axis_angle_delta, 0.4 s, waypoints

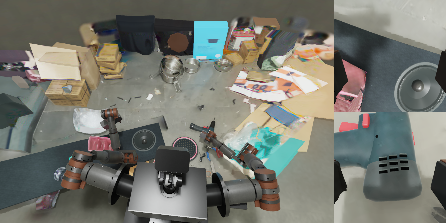R 601 -336 79, 63 -23 -74, -35 -94 0, 72. L 468 455 357, 31 2 -95, 63 -76 19, 72. Camera -193 10 1540, 57 4 -82, 9 -100 2

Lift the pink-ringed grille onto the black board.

right position: -2.0 0.8 5.8; rotation: -0.38 0.23 0.89 0.4
left position: 0.0 0.0 0.0
